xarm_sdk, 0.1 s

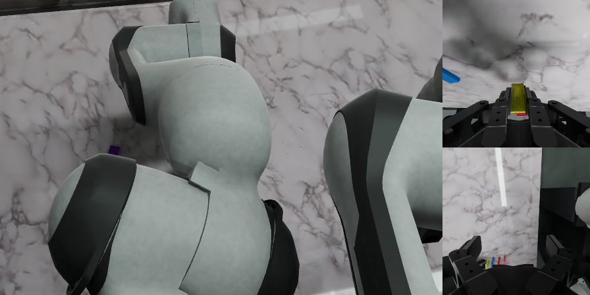R 318 -223 302, -3 2 -100, -100 2 3, 85. L 450 7 38, -72 2 -69, -1 -100 -3, 17. Camera 111 25 945, 42 -5 -91, -12 -99 0
right.set_servo_cartesian([318.3, -223.0, 301.7, 178.1, 0.9, -91.2])
right.set_gripper_position(848)
left.set_servo_cartesian([449.5, 6.8, 37.8, -177.6, 46.4, 1.3])
left.set_gripper_position(174)

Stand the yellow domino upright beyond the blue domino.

left.set_servo_cartesian([454.3, 1.4, 29.6, -179.5, 45.2, 0.1])
left.set_gripper_position(0)
